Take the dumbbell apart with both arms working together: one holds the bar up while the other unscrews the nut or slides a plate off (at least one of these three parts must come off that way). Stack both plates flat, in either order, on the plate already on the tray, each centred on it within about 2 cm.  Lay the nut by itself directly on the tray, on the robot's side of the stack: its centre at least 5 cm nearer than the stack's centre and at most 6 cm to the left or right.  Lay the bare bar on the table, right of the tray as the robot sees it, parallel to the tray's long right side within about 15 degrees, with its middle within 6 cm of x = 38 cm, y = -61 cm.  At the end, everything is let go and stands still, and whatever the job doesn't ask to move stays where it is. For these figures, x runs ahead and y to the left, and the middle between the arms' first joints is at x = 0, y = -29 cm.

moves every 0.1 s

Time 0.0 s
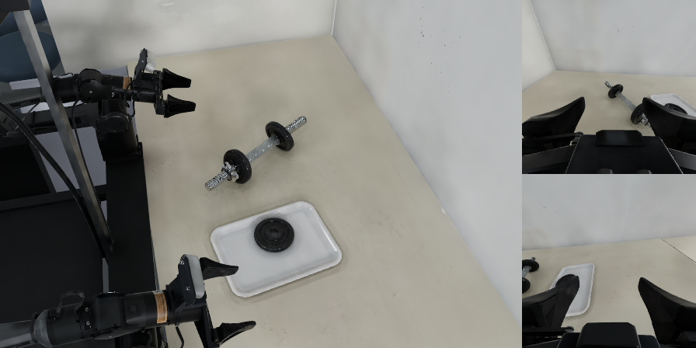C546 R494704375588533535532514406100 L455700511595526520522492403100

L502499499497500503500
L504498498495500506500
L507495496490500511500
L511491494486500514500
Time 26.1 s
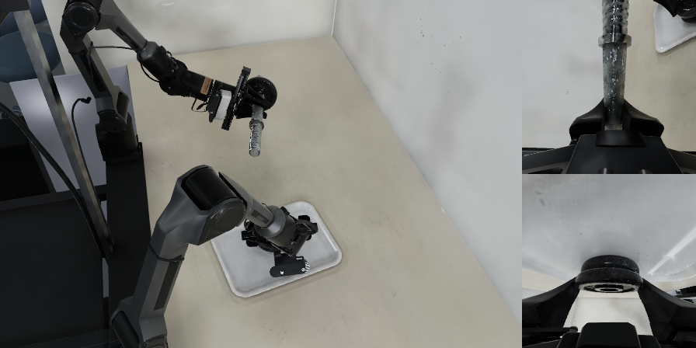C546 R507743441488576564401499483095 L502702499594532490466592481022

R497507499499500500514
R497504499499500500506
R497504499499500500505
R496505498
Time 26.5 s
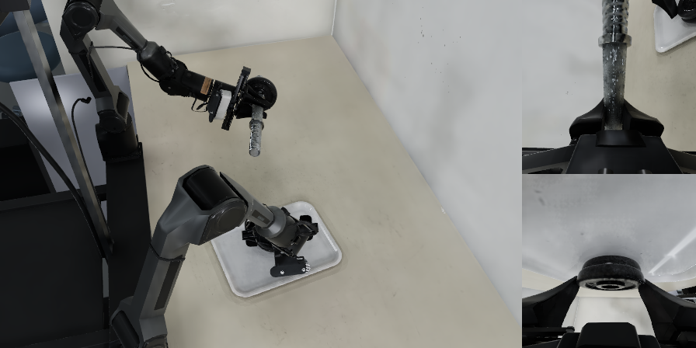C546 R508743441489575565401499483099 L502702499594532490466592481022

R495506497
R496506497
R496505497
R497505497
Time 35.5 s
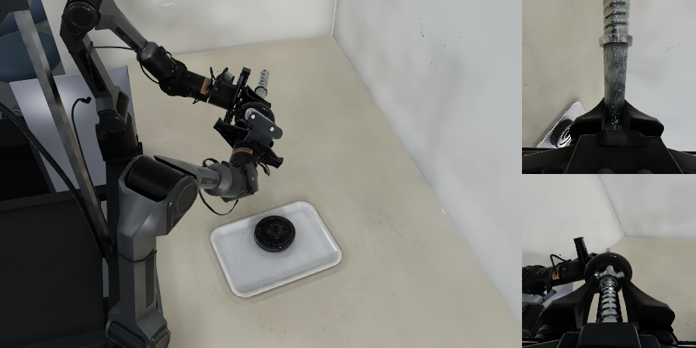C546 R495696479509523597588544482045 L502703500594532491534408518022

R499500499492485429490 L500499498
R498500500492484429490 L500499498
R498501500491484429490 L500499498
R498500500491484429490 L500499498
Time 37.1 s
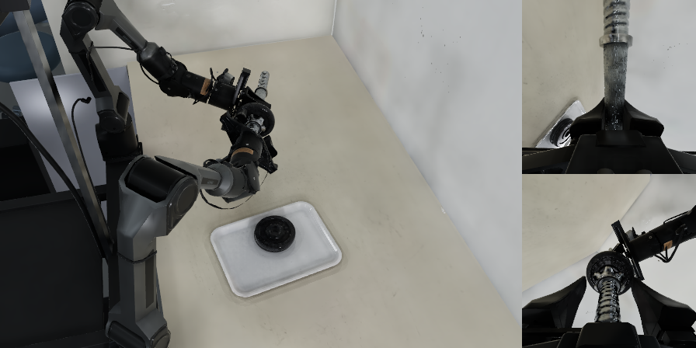C546 R494697479509523597442422523080 L502703499594532490534408518022

R499500501507513567507
R499500501508514570500 L501499502
R499499501508514571500
R499499501509514571500
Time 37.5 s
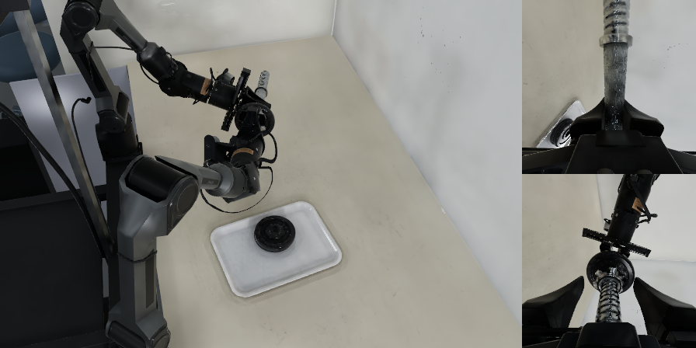C546 R494697479509523597507403523083 L502703499594532490534408518022

R499499501509514571500
R499499501509514571500
R498498501509514572500
R498497501510515572500
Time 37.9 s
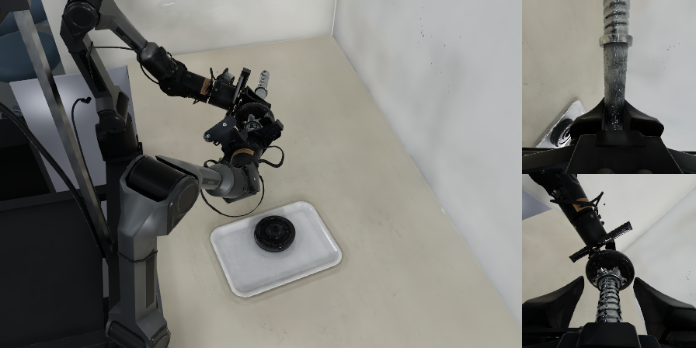C546 R494697479509524597583445506083 L502703499594532490534408518022

R498497501510515572500
R498497501510515571500
R498498500510514572500
R497498500510514572500
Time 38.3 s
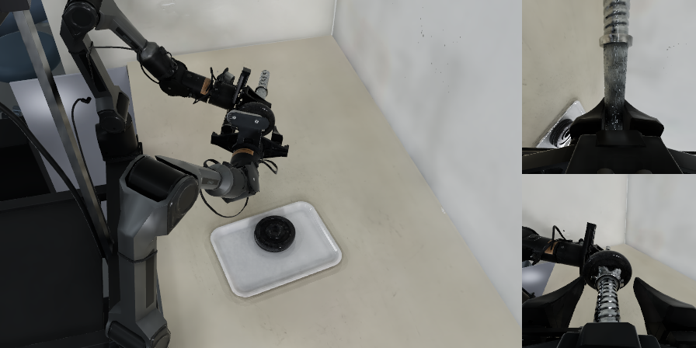C546 R495697479509524597599511488083 L502703500594532490533407518022

R497498500510514572500
R497498500509514571500
R497498500509514571500
R498498501509514571486
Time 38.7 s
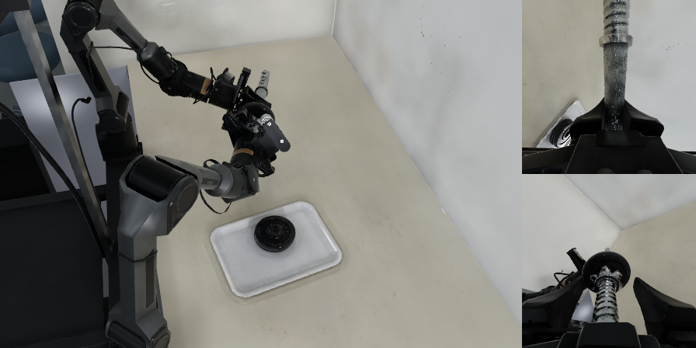C546 R495697479508523597548584476080 L502703500594532490533407518022

R498497501509514570486
R498497501506510547493
R498497501503505524500
R499498500501502508500
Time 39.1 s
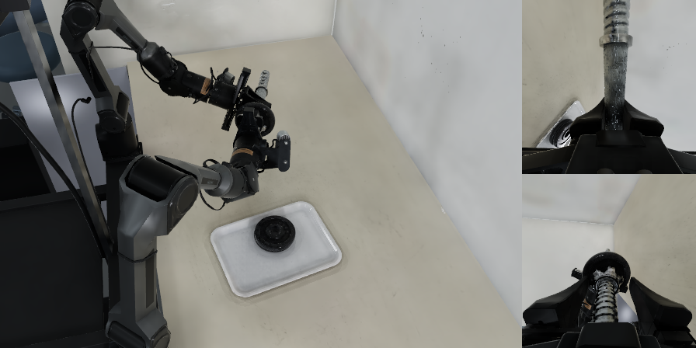C546 R495697479508523597499597477069 L502703500594532490533407518022

R499497500
R499497500
R499497500
R499497500
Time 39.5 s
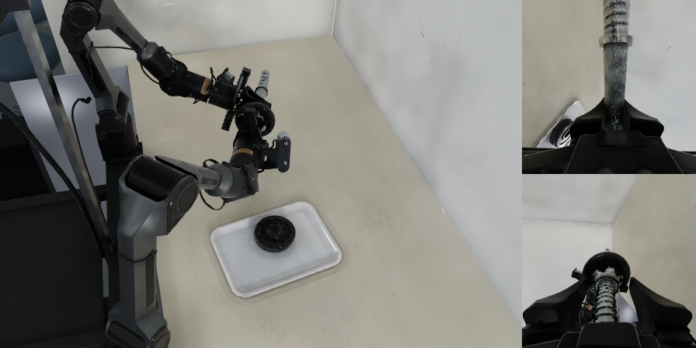C546 R495697479508523597497597477069 L502703500594532490533407518022

R499497500
R499498500
R499497501
R499497501
R499498500
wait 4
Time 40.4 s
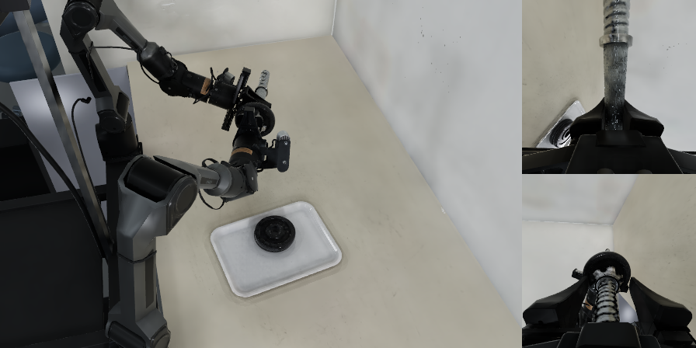C546 R495697479509523597497597477069 L502703499594532490533407518022

R500499500498495476463
R500499500495490454463
R500499500493486437479
R500501500492485431488
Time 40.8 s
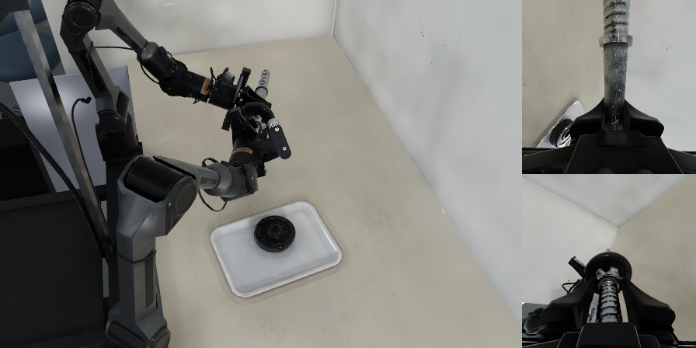C546 R495696479509523597544586475046 L502702499594532490533407518022

R499501500492484429488
R499501500492484428488
R499501500492484428490
R499501500492484428490
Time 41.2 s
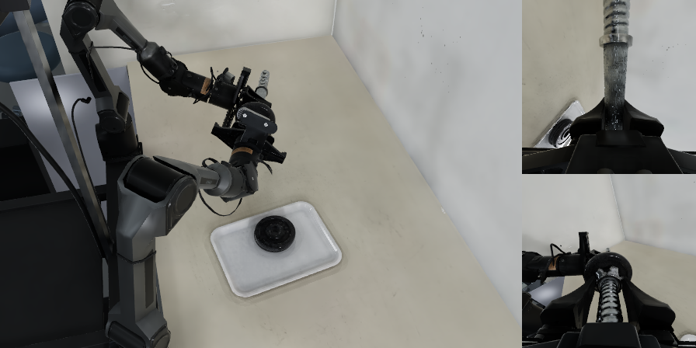C546 R495695479509523597595526484046 L502702500594532491533407519022

R499501500492484428490
R499502500491484428490
R498502500491484428490
R498503499491484428490 L499502500
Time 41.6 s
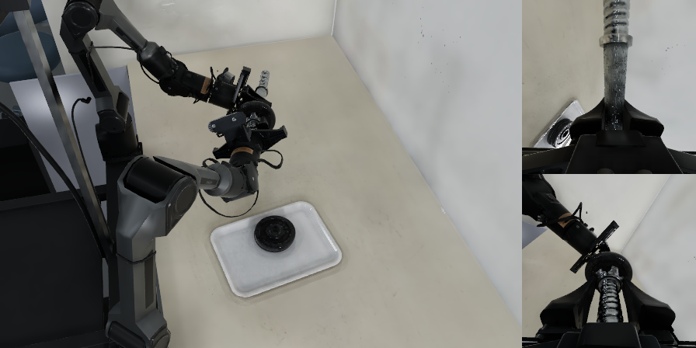C546 R495695479510522597591459500046 L502702500595531491533407519022

R499503499491484428490 L499502500
R499503500491484428490 L499502500
R499503500490484428490 L499502500
R499503500490484428490 L499503500
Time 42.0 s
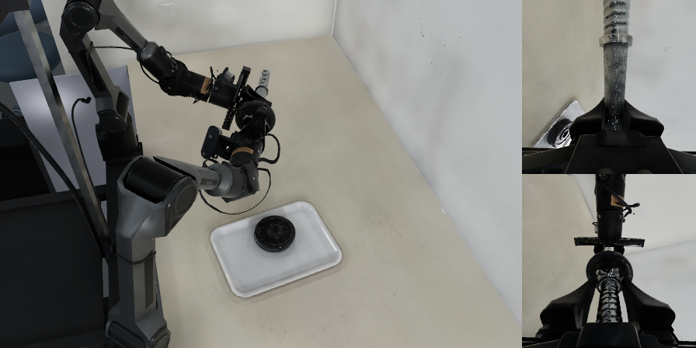C546 R494695478509522597523405519046 L502702500595531491532407519022

R499504500490484428490 L499503499
R499504500491485428490 L499503500
R499504500491485428490 L499503500
R499504500490484428490 L499503500
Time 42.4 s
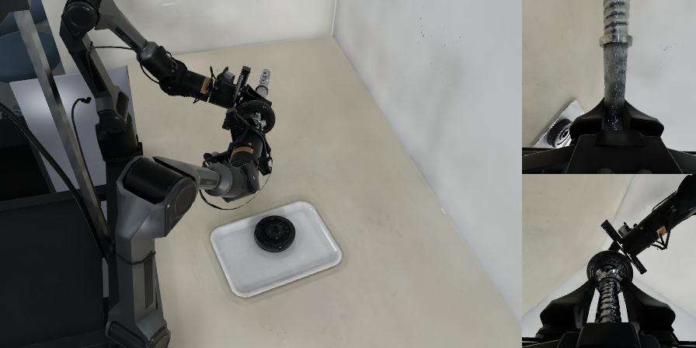C546 R494695478509522597453415524046 L502701500595531491532407519022

R499504500496494474539 L499503500
R499504500501503520539 L499503500
R500504500505511555527 L499503500
R501504500507513567507 L500503502
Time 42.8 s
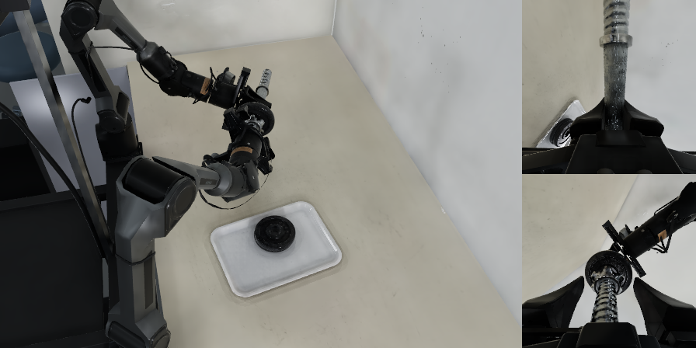C546 R494695478509522597457413524083 L502702499594531489532407516022

R501504500507514570500 L500503503
R501504500507514571500 L500502503
R501504500507514572500 L500502503
R501504500508514572500 L500502502
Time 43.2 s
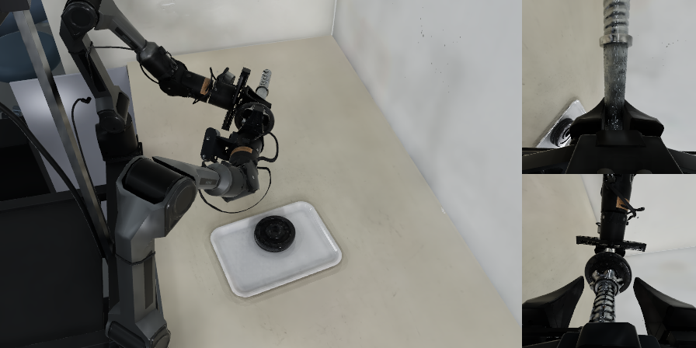C546 R494695478509523597535408518084 L502702499594531489533407516022

R501504500508514572500
R501504500508514572500
R501505500508515572500
R501505499508515572500
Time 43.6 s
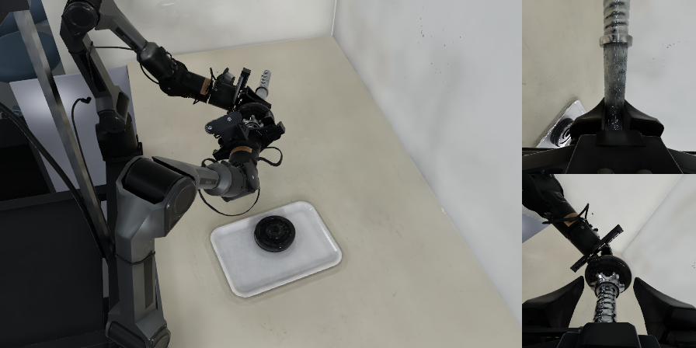C546 R494694479508522597592460501084 L502702499594532490533407517022

R502505499507515572500
R502506498507514573500
R501506498507514573500
R501506498507514572500
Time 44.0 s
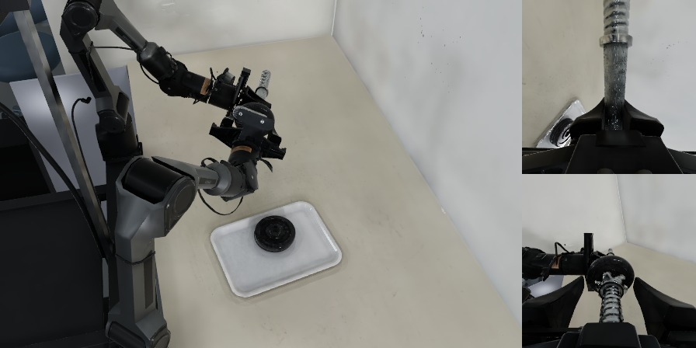C546 R494694479508522597591539484084 L502702499594532490533407517022

R502506498507514571493
R502506498507515571493
R501506498507515571479
R501506498507515571483
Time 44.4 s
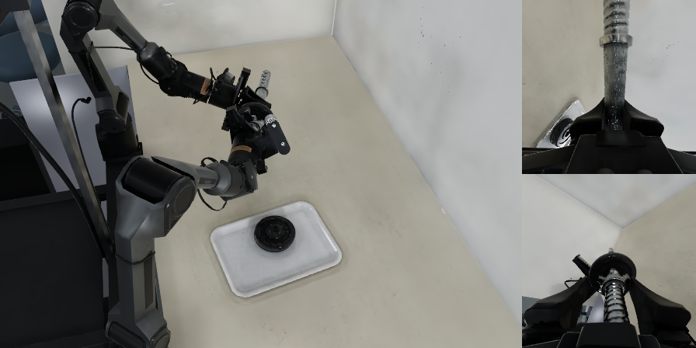C546 R494694479508521597532592477064 L502702499594532490533407517022

R502507498501505526472
R502506498496496480479
R501503499493489446490
R501501499492486432495
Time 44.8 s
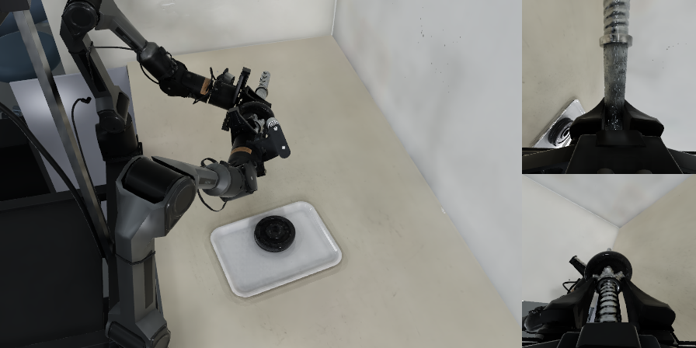C546 R494695478509523597537590475046 L502702499594531490533408519022

R501501499492485429495
R501501499492485429494
R500501500492485430504
R500501500492484429500
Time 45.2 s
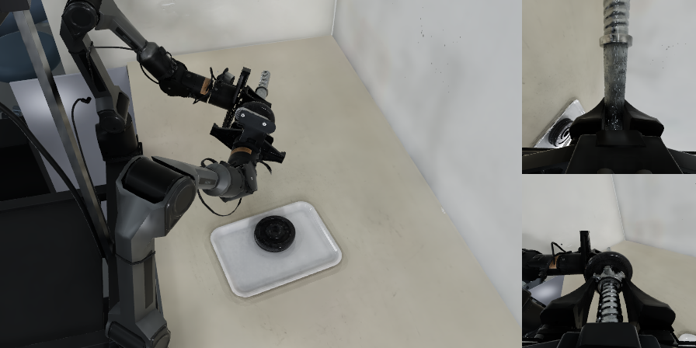C546 R494695478509524597596525485046 L502702499594531490533407519022

R500501500492484429500
R500500500492484429500
R500500500493484429500
R500500500493484429500
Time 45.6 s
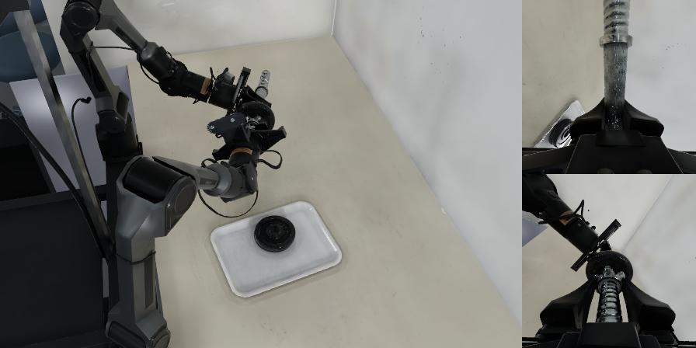C546 R494696478510524597586448504046 L502702499594532490533407518022

R500500500492484429500
R500500500492484429500
R499499500492483429500
R499499500492483429500
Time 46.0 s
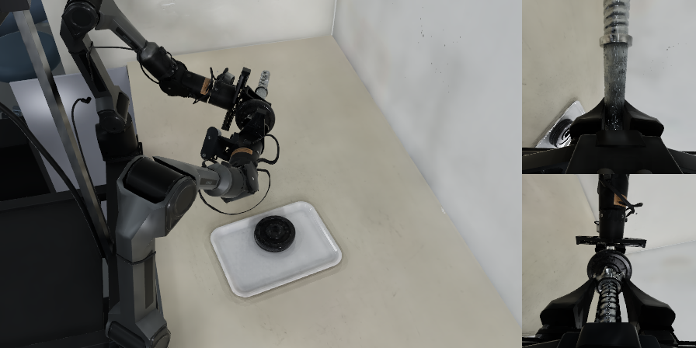C546 R494696478510524597522405521046 L502702499594532491533407518022

R500500500492484429500
R500500501492484429500
R499500501492484429500
R499500501492484429500
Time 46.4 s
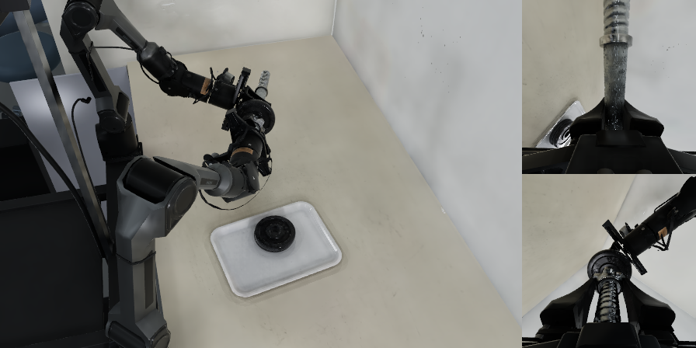C546 R494696478509523597444421524046 L502703500594532491533408518022

R499501500494489452500
R499501500497494474500
R500501500499498492500
hold
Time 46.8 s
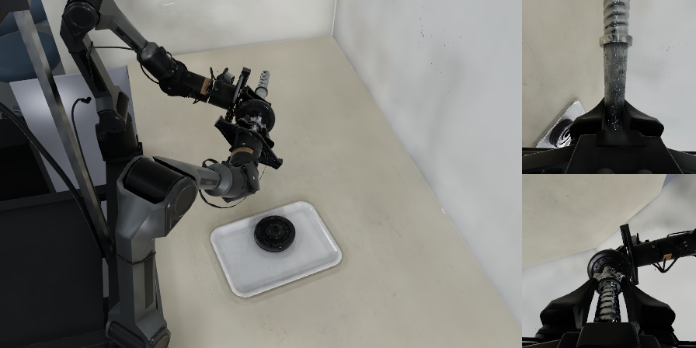C546 R494696478509523597420444521046 L502703500594532491533408518022

hold
hold
R499501500502504523539
R500501500505509545539
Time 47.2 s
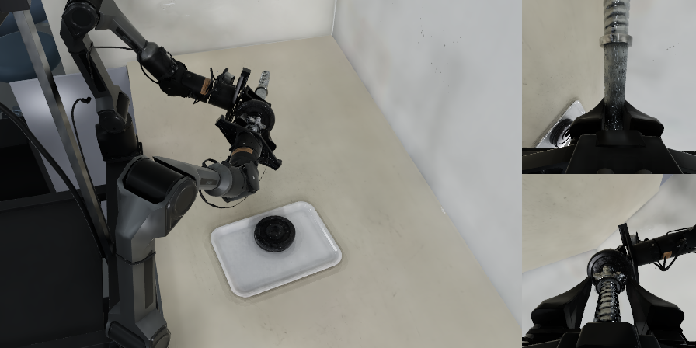C546 R494696478509523597427435522068 L502703499594532490533407518022

R500501500507512563525
R500501500508514569505 L500499502
R500501500508514570500 L500499502
R501501500508514571500 L500499502
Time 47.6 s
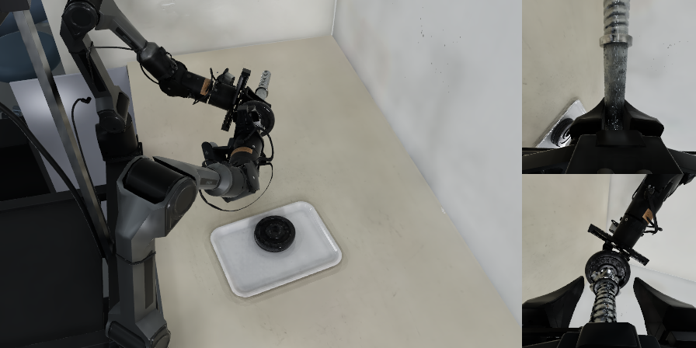C546 R494695478509523597494403523083 L502703499594532490534407517022

R501502500508514571500
R501502500508515572500
R501503500508515571500
R501503500508515572500
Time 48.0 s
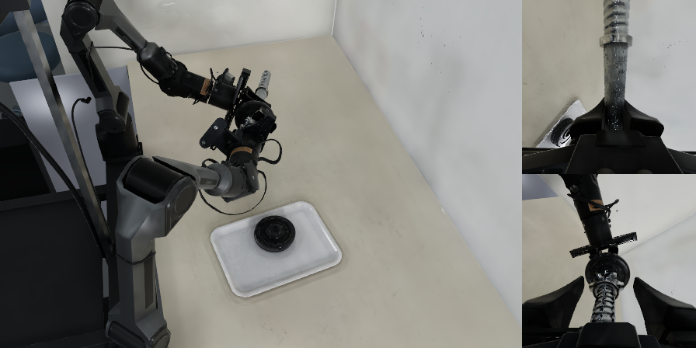C546 R493695478508523597568427511083 L502703499594532490534407517022

R502503499508515572500
R502504499508515572500
R502504499508515572500
R502504499508515572500
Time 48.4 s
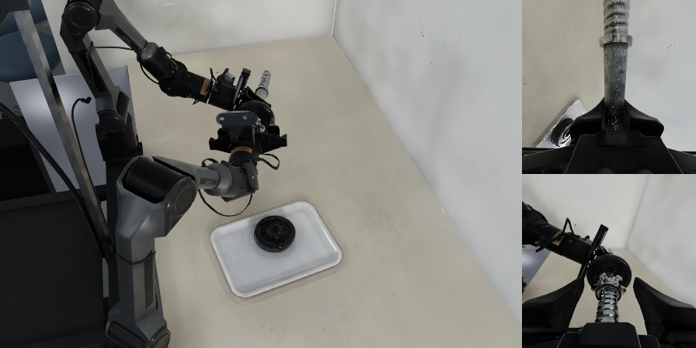C546 R494694479508522597600497493083 L502703499594532490534407517022

R501504499507515573500
R501505498507515572500
R501505498507515572493
R502505498507515571493
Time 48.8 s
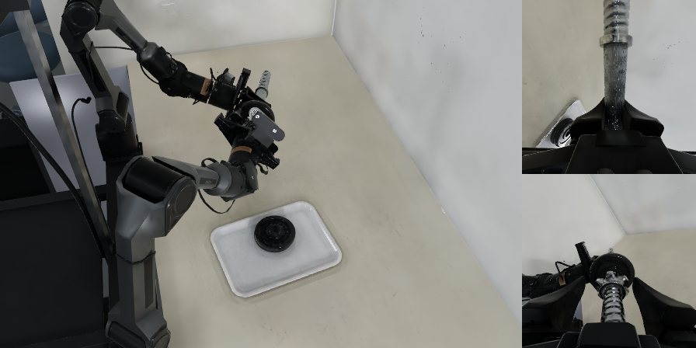C546 R494694479507522597569570479079 L502703499594532490533407517022

R502505498507515571480
R502505498507515571483
R502505498502506526472
R502505498496497480479
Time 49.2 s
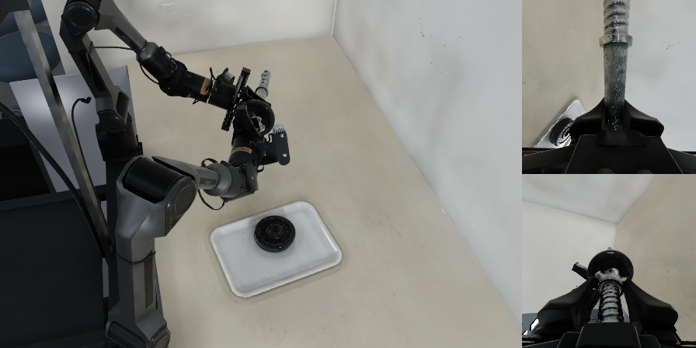C546 R494695478507522597519595477048 L502702499594531490533407518022

R502503498493490446491
R502501499492487434495 L500502500
R502501499492486430495
R502501499492486430495
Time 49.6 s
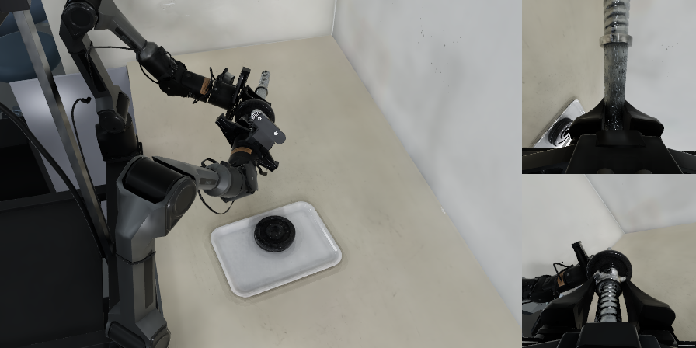C546 R494695478508523597579558480046 L502702499594531490533407519022

R501501499492486429505
R501501499492486429500
R501501499492485429500
R501501499492485430500
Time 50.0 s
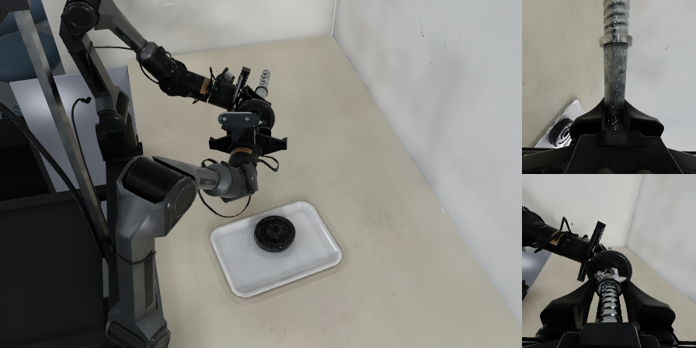C546 R494695478509523597598482496046 L502702499594531490533407518022

R501501499492485430500
R501500499492485429500
R501500499492485429500
R500500499492485429500
